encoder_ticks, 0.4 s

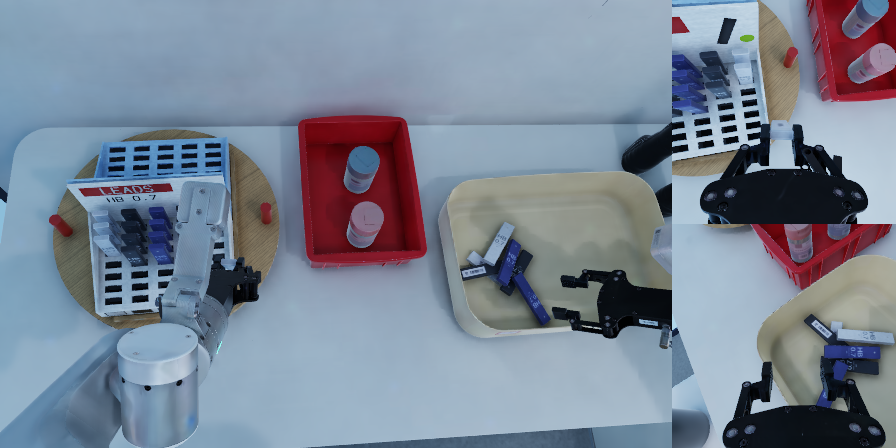R joints 83 70 -96 -94 69 21 40, 465 -188 157, 29 73 -62, 87 -47 -16, 45. L joints -97 69 96 -113 -128 35 45, 497 263 202, 62 -13 -78, -10 -99 8, 19. Camera 300 203 868, 35 -10 -93, -3 -99 10
2990,2847,954,977,2829,2292,2508,45,944,2837,3142,757,589,2451,2556,19

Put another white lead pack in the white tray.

2996,2900,959,925,2851,2354,2416,45,935,2743,3147,852,494,2429,2688,7
